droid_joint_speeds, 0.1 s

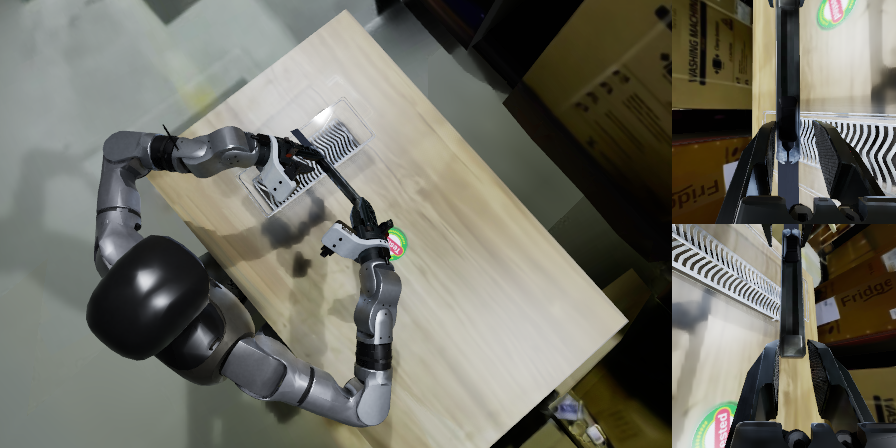R joints -20 -66 9 -25 12 10 36, 315 -116 148, 63 64 -44, 68 -18 72, 21. L joints -69 55 -50 -21 -5 31 -45, 332 -2 151, 46 -64 -62, -68 19 -71, 29. Camera 148 -177 1027, 13 9 -99, 57 -82 0

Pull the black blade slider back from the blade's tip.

[0.00, 0.00, 0.00, 0.00, 0.00, 0.00, 0.00, 1.00, 0.01, 0.00, 0.00, -0.01, 0.00, 0.00, 0.01, 0.66]
